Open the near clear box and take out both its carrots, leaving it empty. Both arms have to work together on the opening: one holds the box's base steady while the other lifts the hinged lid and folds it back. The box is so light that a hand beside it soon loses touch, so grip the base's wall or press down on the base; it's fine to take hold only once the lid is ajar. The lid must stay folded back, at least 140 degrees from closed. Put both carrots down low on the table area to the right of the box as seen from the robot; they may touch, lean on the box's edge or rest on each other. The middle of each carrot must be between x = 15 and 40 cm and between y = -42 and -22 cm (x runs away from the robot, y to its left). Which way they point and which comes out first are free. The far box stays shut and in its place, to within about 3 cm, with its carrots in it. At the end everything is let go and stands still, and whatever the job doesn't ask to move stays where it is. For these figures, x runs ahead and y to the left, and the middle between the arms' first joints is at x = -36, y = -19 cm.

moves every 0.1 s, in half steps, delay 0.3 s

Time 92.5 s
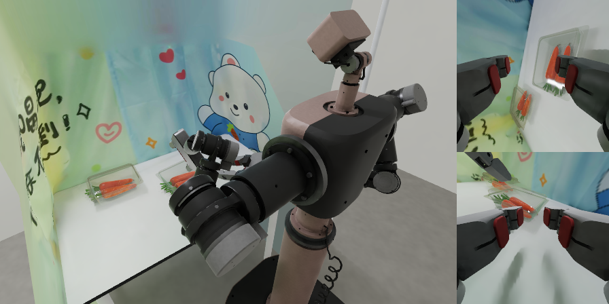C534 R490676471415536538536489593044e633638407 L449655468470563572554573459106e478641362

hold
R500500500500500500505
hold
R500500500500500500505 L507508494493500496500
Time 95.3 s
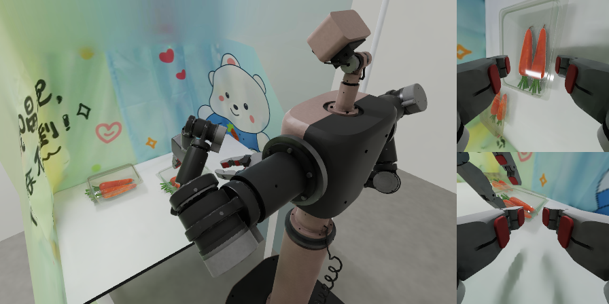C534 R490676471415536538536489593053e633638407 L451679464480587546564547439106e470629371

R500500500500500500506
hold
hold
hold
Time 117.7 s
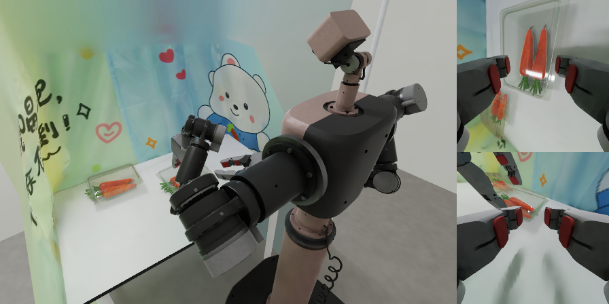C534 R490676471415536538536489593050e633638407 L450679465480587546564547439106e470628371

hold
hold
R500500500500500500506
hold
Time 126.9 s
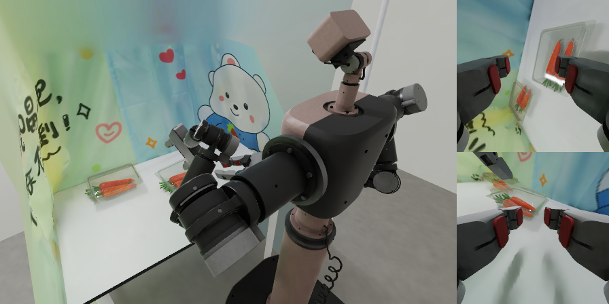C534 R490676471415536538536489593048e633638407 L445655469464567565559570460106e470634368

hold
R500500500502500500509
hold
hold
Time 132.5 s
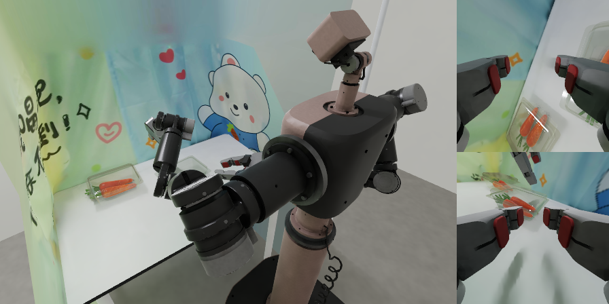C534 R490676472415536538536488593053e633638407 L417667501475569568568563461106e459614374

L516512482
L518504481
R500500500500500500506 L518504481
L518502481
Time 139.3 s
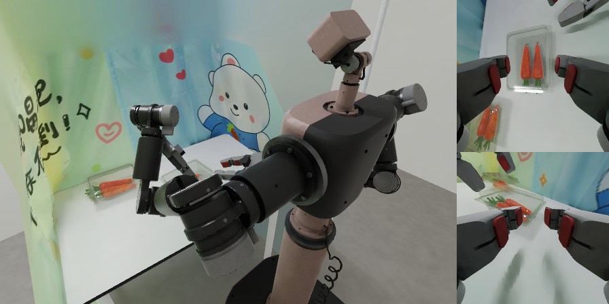C534 R490676471415536538536489593048e633638407 L454666456516586548564528428106e449617364

hold
hold
hold
hold
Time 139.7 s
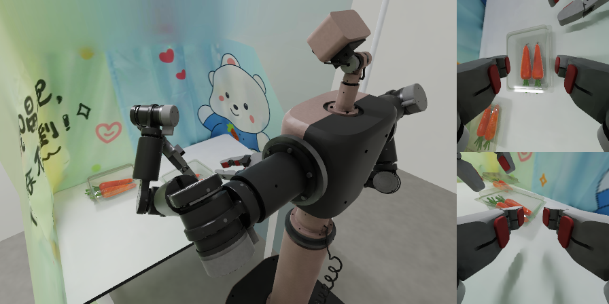C534 R490676471415536538536489593052e633638407 L454666456516586548564528428106e449617364

R500500500500500500507
hold
hold
R500500500500500500507
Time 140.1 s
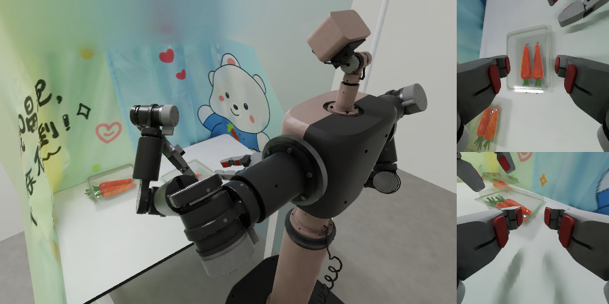C534 R490676471415536538536489593051e633638407 L454666456516586548564528428106e449617364

hold
hold
hold
hold
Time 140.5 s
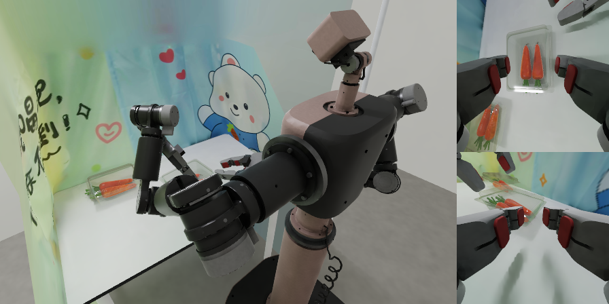C534 R490676471415536538536489593051e633638407 L454666456516586548564528428106e449617364

R500500500500500500507
hold
hold
R500500500500500500508
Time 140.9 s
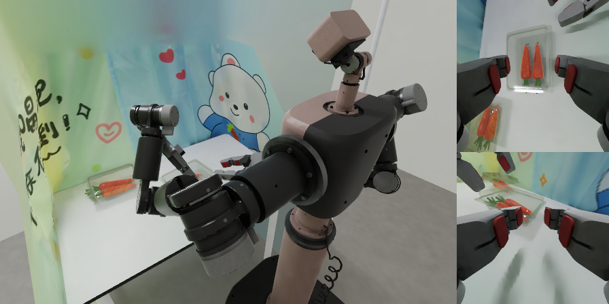C534 R490676471415536538536489593050e633638407 L454666456516586548564528428106e449617364

hold
hold
R500500500500500500506
hold
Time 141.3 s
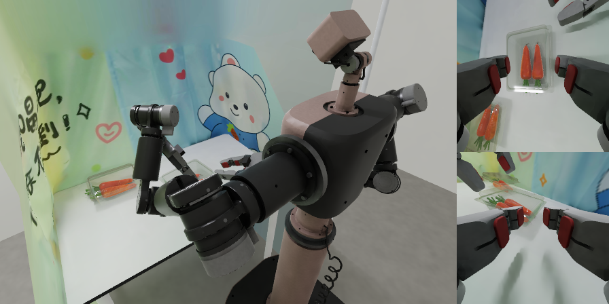C534 R490676471415536538536489593048e633638407 L454666456516586548564528428106e449617364

R500500500500500500505
hold
hold
R500500500500500500507
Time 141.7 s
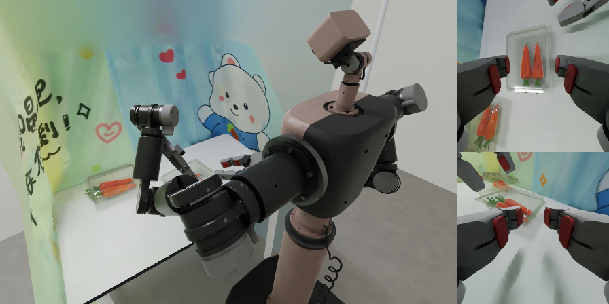C534 R490676471415536538536489593053e633638407 L454666456516586548564528428106e449617364

hold
hold
R500498500500500500507
hold
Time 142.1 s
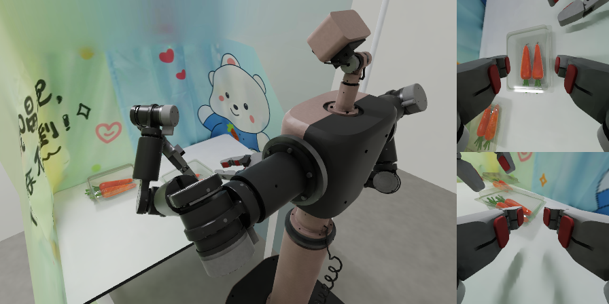C534 R490676471415536538536489593047e633638407 L454666456516586548564528428106e449617364

hold
hold
hold
R500500500500500500507
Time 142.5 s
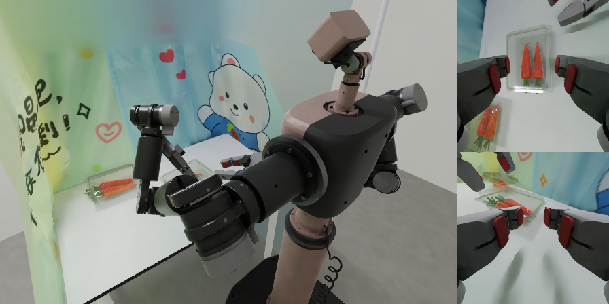C534 R490676471415536538536489593052e633638407 L454666456516586548564528428106e449617364

hold
hold
R500500500500500500506
hold
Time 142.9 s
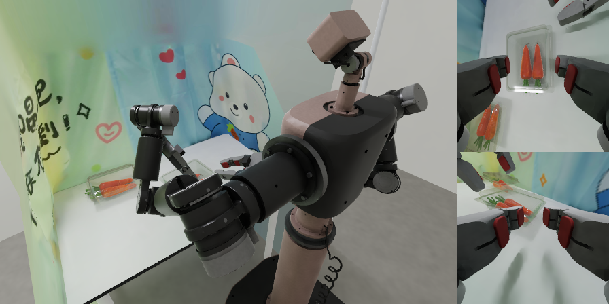C534 R490676471415536538536489593048e633638407 L454666456516586548564528428106e449617364

hold
hold
hold
R500500500500500500507
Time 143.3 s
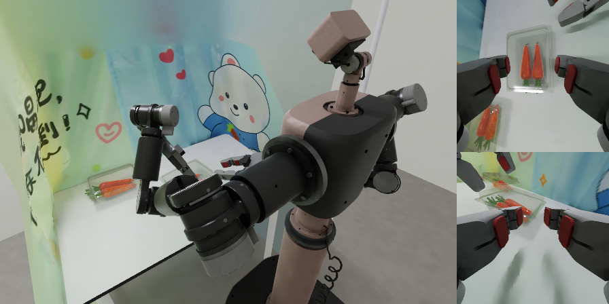C534 R490676471415536538536489593052e633638407 L454666456516586548564528428106e449617364

hold
hold
R500500500500500500508
hold
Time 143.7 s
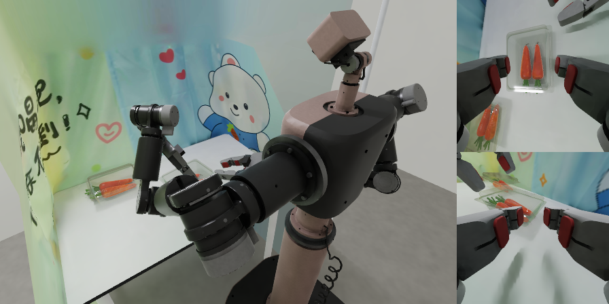C534 R490676471415536538536489593046e633638407 L454666456516586548564528428106e449617364

hold
hold
hold
R500500500500500500505
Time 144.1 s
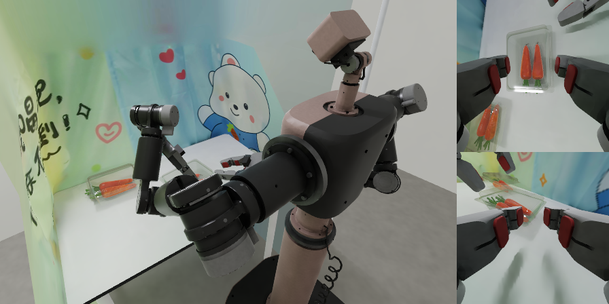C534 R490676471415536538536489593053e633638407 L454666456516586548564528428106e449617364

hold
hold
R500500500500500500507
hold
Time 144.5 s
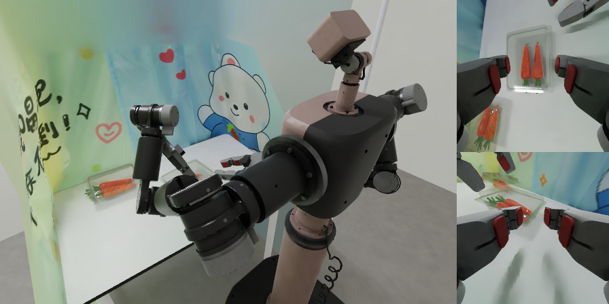C534 R490676471415536538536489593044e633638407 L454666456516586548564528428106e449617364

hold
R500500500500500500507
hold
R500500500500500500505
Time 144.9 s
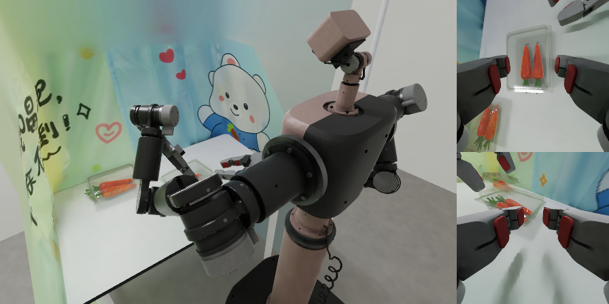C534 R490676471415536538536489593050e633638407 L454666456516586548564528428106e449617364

hold
hold
R500500500500500500508
hold
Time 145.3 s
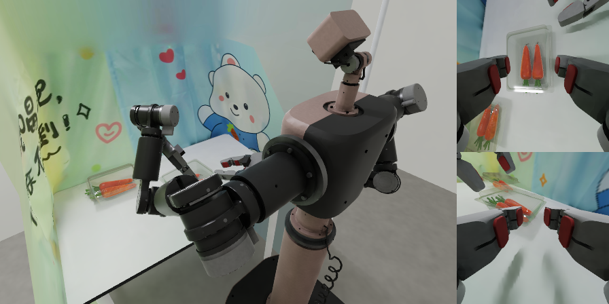C534 R490676471415536538536489593044e633638407 L454666456516586548564528428106e449617364

hold
hold
hold
R500500500500500500507
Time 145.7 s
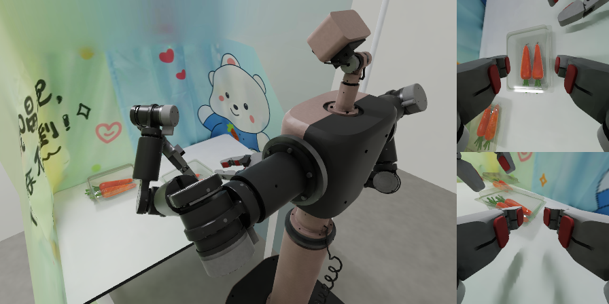C534 R490676471415536538536489593051e633638407 L454666456516586548564528428106e449617364

hold
hold
R500500500500500500509
hold
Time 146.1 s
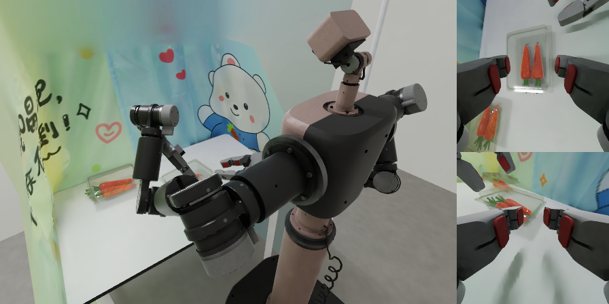C534 R490676471415536538536489593047e633638407 L454666456516586548564528428106e449617364

hold
hold
hold
R500500500500500500506
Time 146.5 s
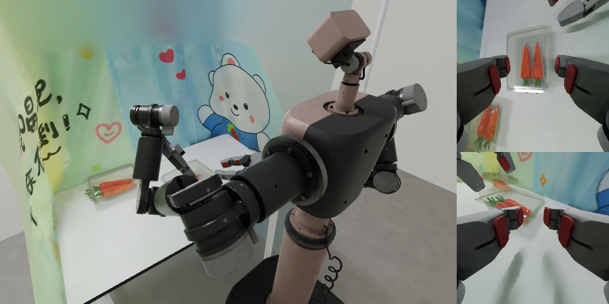C534 R490676471415536538536489593051e633638407 L454666456516586548564528428106e449617364

hold
hold
R500500500500500500508
hold
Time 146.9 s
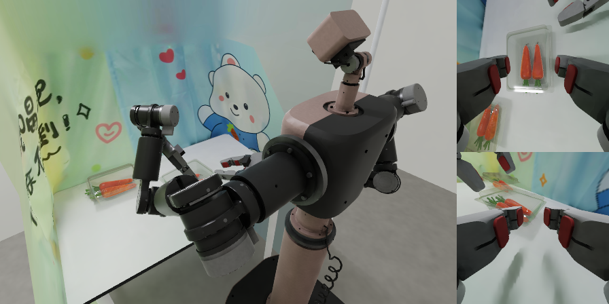C534 R490676471415536538536489593048e633638407 L454666456516586548564528428106e449617364

hold
R500498500500500500505
hold
R500500500500500500506
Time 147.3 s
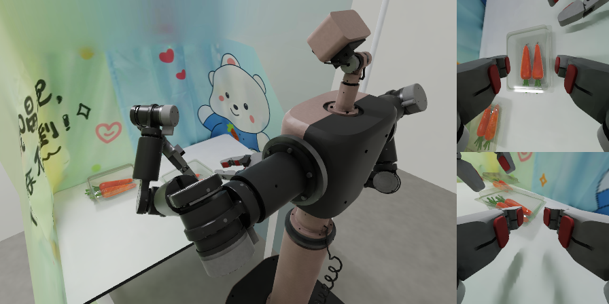C534 R490676471415536538536489593052e633638407 L454666456516586548564528428106e449617364

hold
hold
R500500500500500500507
hold
